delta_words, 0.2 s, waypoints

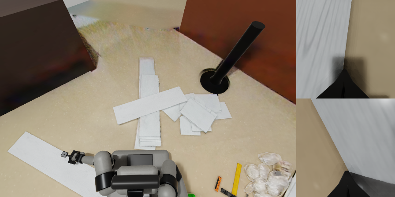R 158 1317 -469, -49 86 -14, 72 49 50, 0. L -669 1317 127, -65 73 20, 29 0 96, 0. Camera 1331, 2 87 49, 100 -2 0

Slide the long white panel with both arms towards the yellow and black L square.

R right 6 down 1 away 10 tipaway 1 cw 2 L left 3 near 10 ccw 1
